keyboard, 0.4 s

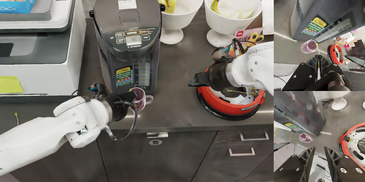R 177 696 511, -48 79 39, 87 35 35, 20. L -16 718 461, 49 60 63, 70 -70 12, 1. Camera 869, 0 82 57, 100 0 0

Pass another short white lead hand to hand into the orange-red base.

R> a29 r6 s20 k4 e3 j5 z5 L> d46 r3 s2 i1 q1 l4 x1
